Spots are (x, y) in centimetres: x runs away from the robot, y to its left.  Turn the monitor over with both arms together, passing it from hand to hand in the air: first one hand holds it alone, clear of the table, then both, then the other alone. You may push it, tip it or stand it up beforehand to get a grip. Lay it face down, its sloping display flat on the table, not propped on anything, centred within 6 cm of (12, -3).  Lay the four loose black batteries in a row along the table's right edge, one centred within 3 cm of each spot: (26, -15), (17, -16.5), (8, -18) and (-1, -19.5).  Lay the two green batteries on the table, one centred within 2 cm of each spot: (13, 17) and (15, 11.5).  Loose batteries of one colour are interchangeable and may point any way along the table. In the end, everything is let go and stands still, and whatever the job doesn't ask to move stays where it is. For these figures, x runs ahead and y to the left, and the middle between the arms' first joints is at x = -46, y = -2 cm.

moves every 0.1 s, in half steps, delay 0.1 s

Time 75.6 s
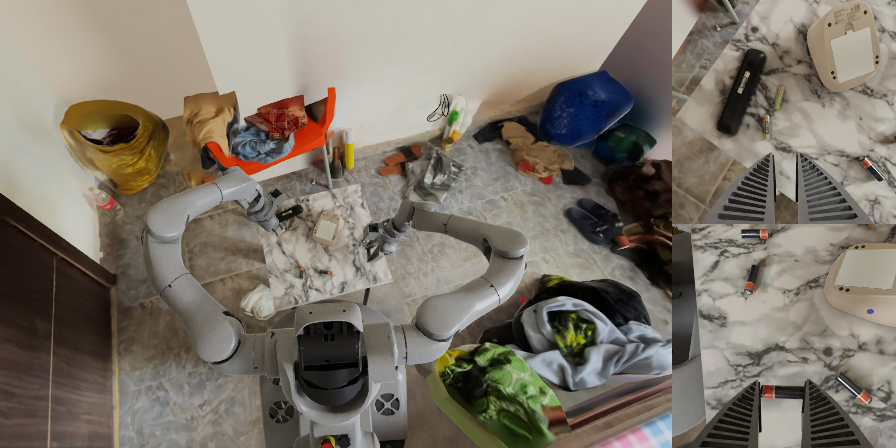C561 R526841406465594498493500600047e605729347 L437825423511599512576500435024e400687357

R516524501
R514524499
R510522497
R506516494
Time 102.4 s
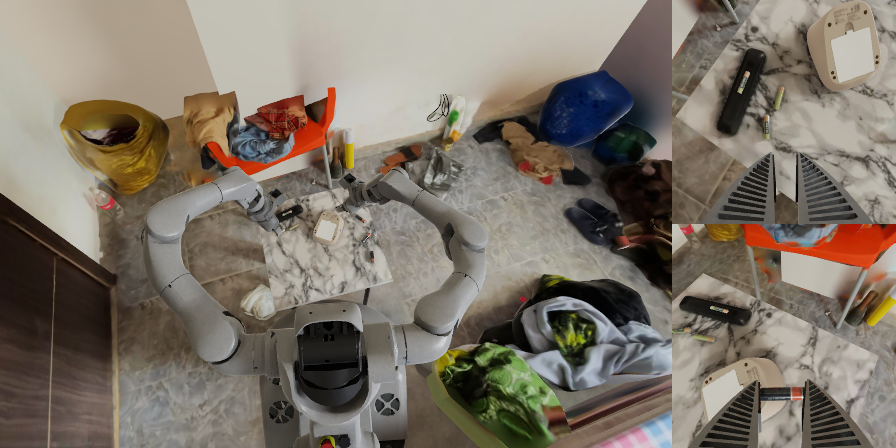C561 R500823453465587535570500571047e580742364 L437825423511599512576500435024e400687357

R519500536500512502490
R528508552500518502490
R536512563500522500490
R530526554500522500490
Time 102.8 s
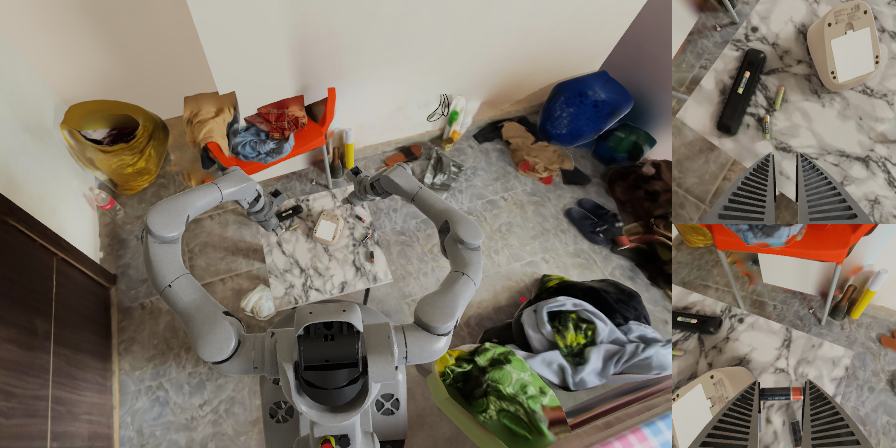C561 R506825462469587538578500563047e577743365 L437825423511599512576500435024e400687357

R525538548500520502490
R521548542500520502490
R516554531500522500490
R511554517500522500490
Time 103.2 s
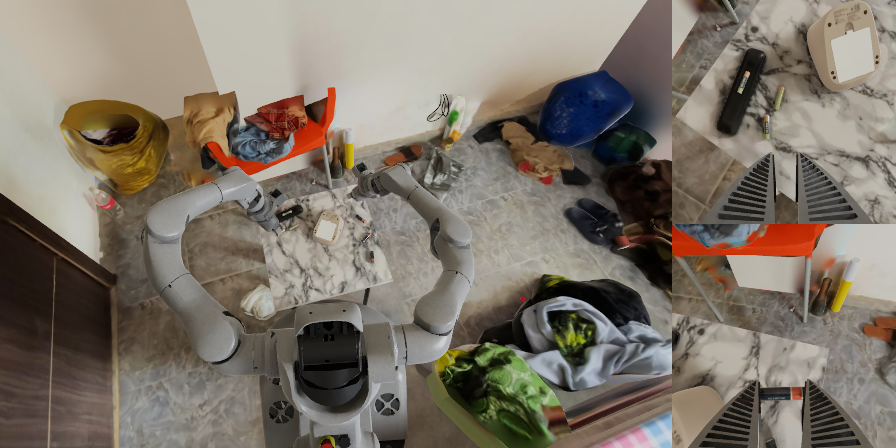C561 R512833472475587543587500550047e571746367 L437825423511599512576500435024e400687357

R501548508500518502490
R500530504500510502490
R496522500500508502490
R498522502500510502490
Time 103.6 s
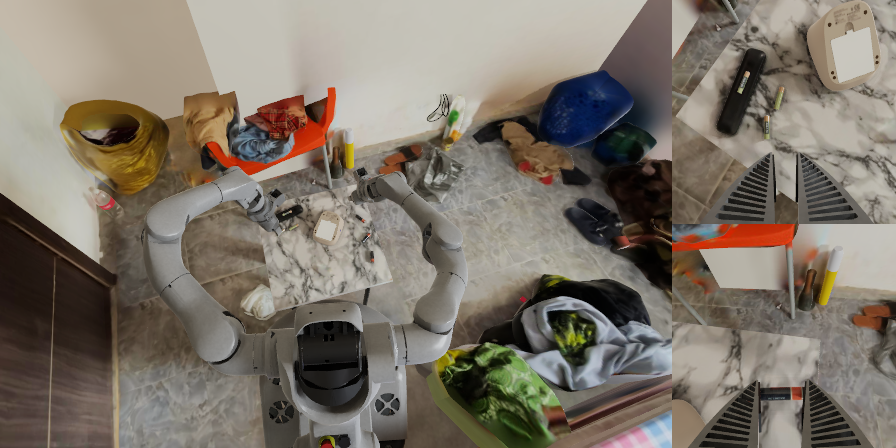C561 R514841474480587546591499541047e566750365 L437825423511599512576500435024e400687357

R496524500498508502490
R496518500498506502490
R496510502
R498508500
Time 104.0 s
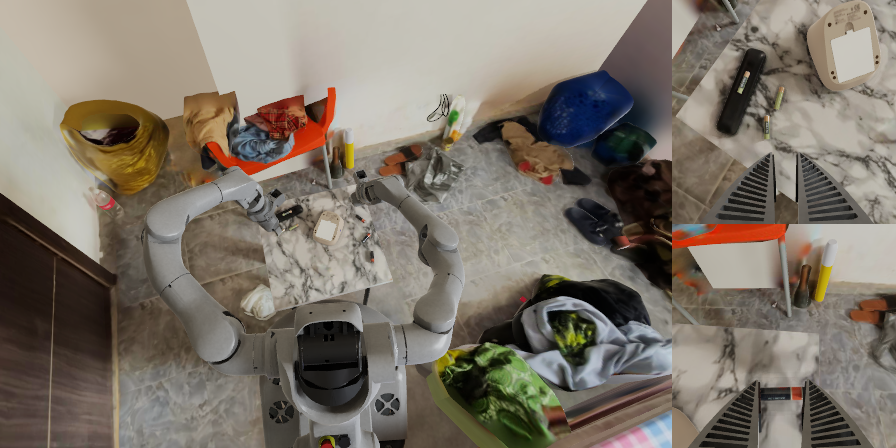C561 R514846475482587546593500537047e564752365 L437825423511599512576500435024e400687357

R496508500500504500490
R496512500
R496512500
R498506500
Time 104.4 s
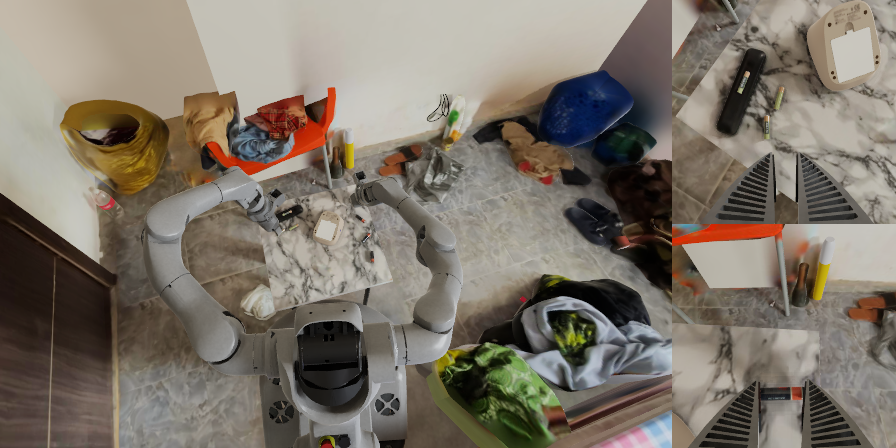C561 R514848475483587547594500535047e562753365 L437825423511599512576500435024e400687357

R498504500
R498506500500504502490
R500504500500502500520
R498500500500502500520
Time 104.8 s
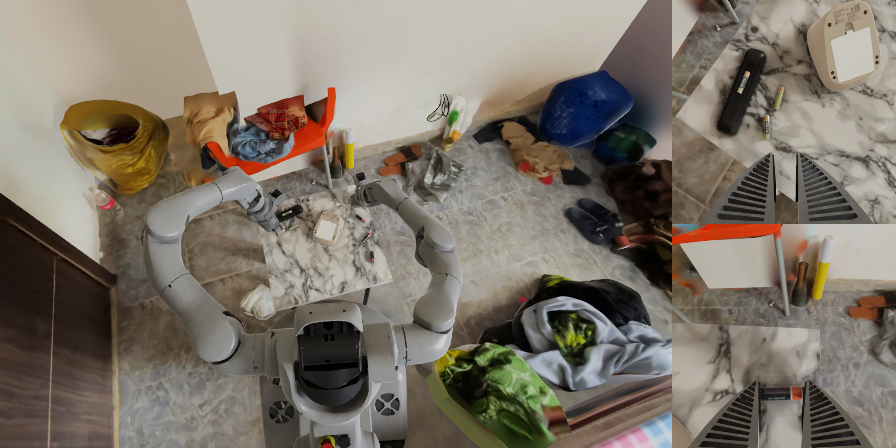C561 R514849475483587547594500534047e562754364 L437825423511599512576500435024e400687357

R498498500500502500519
hold
R496498500
R496498500
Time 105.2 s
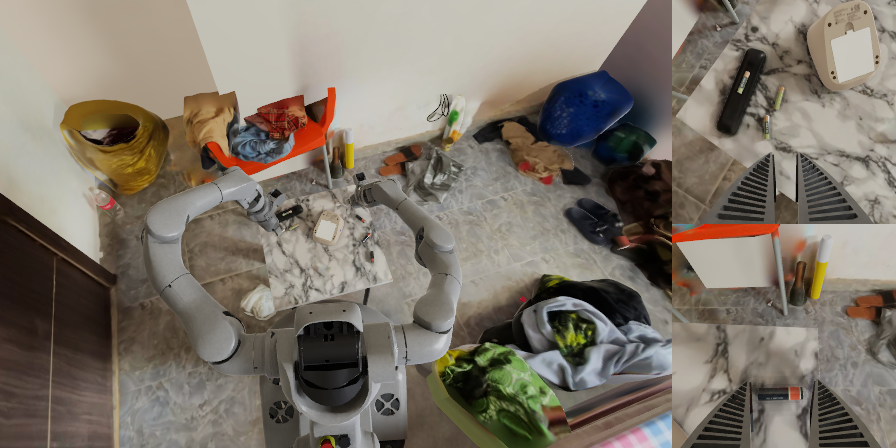C561 R514849475484587547594499534066e561754364 L437825423511599512576500435024e400687357

R496498500
R496498500
R496498500
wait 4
R500486500
R500470498
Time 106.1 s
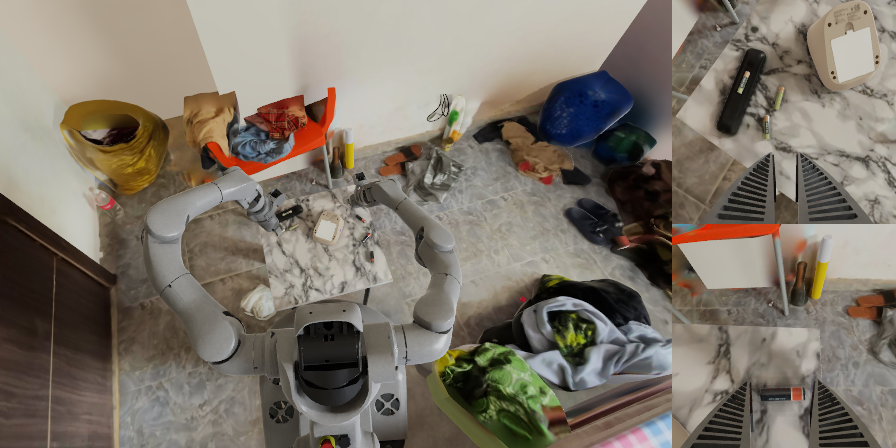C561 R513848475483587547594500533066e562754364 L437825423511599512576500435024e400687357

R504448494
R506434494
R511422483
R516414471
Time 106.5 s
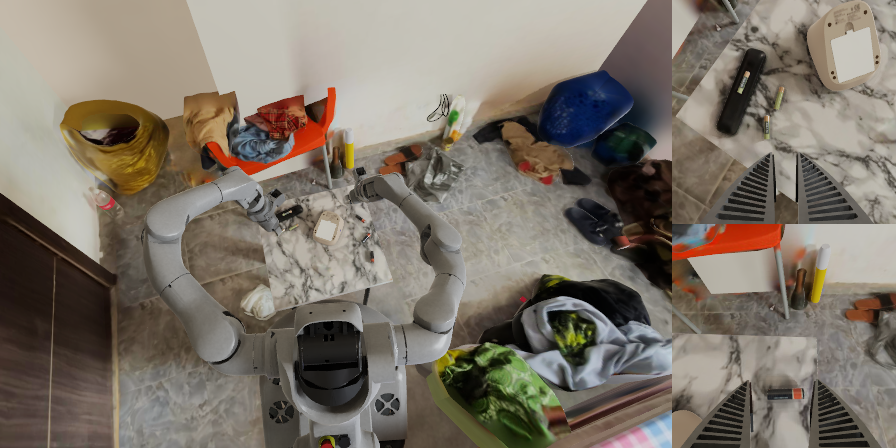C561 R513837473483587547594501533066e566751365 L437825423511599512576500435024e400687357

R518428471
R518444475
R511462483
R509474491
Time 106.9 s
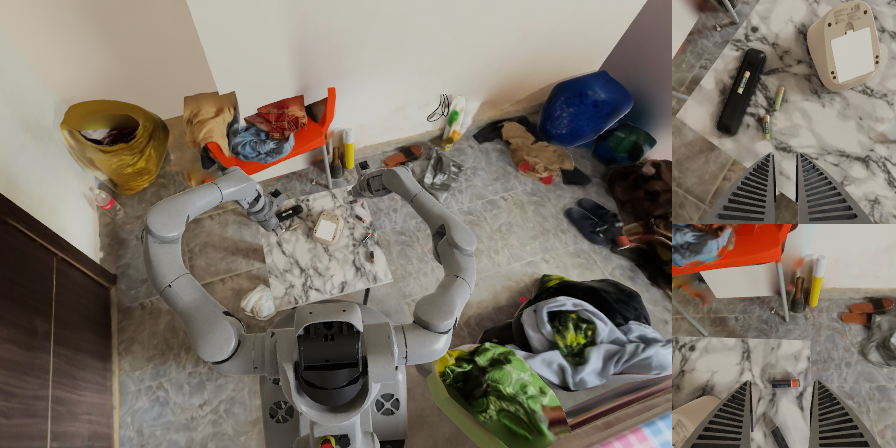C561 R515823469483587547594501533066e573749364 L437825423511599512576500435024e400687357

R506486496
R504494500
hold
hold
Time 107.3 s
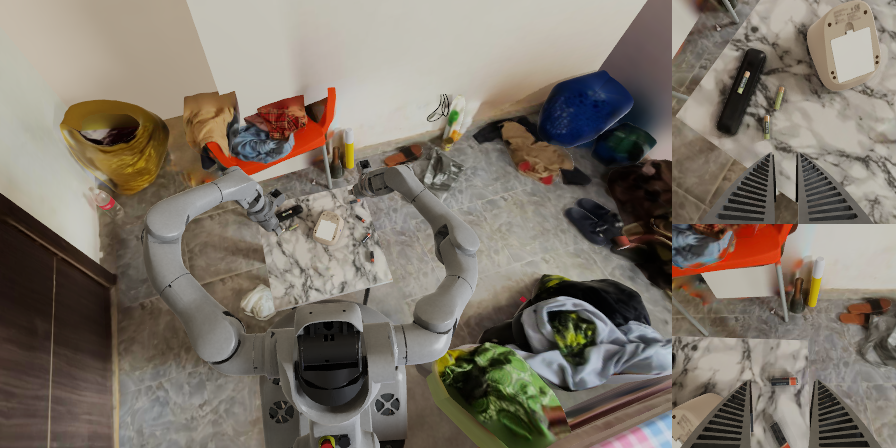C561 R516821468483587547594500533066e574748364 L437825423511599512576500435024e400687357

hold
hold
hold
hold
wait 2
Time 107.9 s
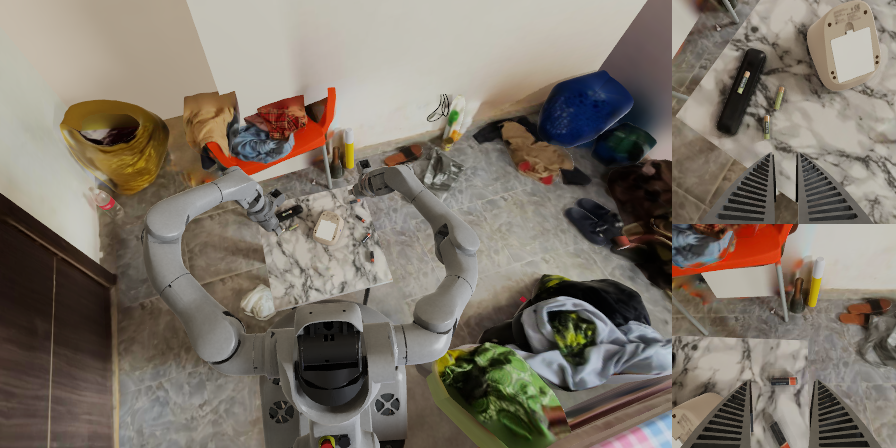C561 R516821468483587547594500533066e574748364 L437825423511599512576500435024e400687357

hold
hold
hold
hold
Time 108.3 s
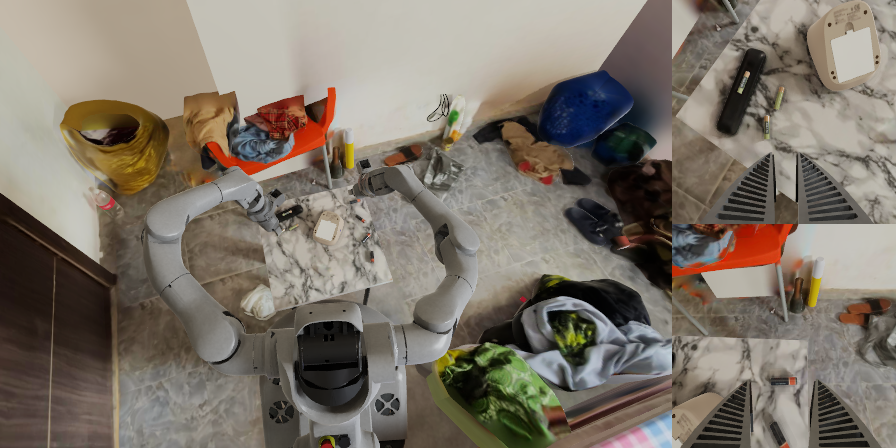C561 R516821468484587547594500533066e574748364 L437825423511599512576500435024e400687357

hold
hold
hold
hold
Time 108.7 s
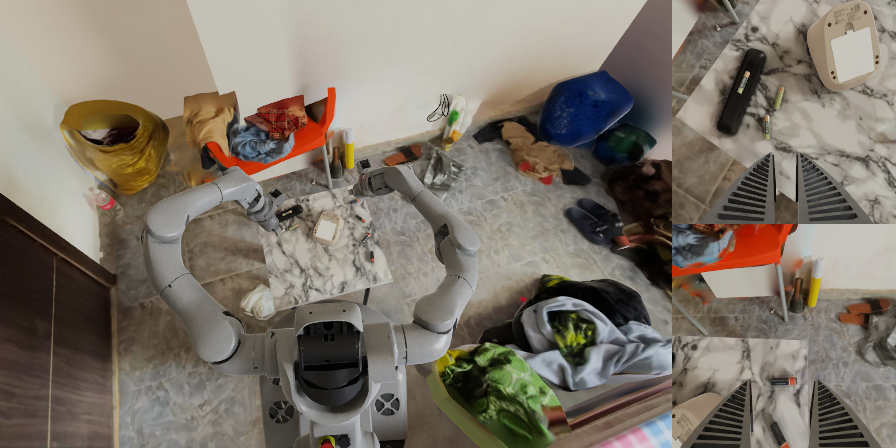C561 R516821468484587547594500533066e574748364 L437825423511599512576500435024e400687357

done
